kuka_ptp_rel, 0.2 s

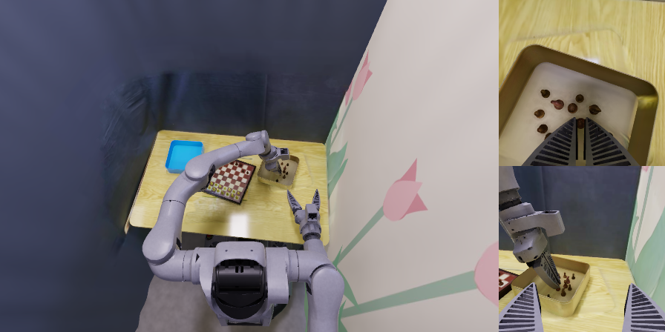R joints -144 4 8 -167 4 -23 7, 354 -258 172, 93 0 -36, 1 -100 1, 119. L joints -11 -2 97 -57 -41 48 -47, 528 -177 28, 0 -35 -94, -100 -1 0, 9. Camera -95 -33 1272, 47 1 -88, 0 -100 -1

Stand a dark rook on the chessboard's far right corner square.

L: PTP_REL {A1 0.03, A2 0.00, A3 -0.01, A4 0.00, A5 -0.02, A6 0.07, A7 0.07}
L: GRIP(0.0)
